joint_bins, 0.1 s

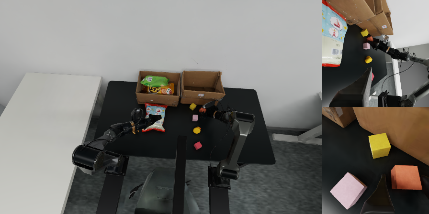R joints -5 128 -58 -69 -31 33, 449 -229 24, 55 43 -72, 61 -79 -1, 60. L joints -8 70 -16 67 -50 -112, 231 99 240, 51 -81 -31, -9 -40 91, 99. Camera -187 44 1110, 50 3 -86, 11 -99 2

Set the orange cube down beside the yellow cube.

126 115 136 127 127 129 153 128 128 128 128 128 128 254
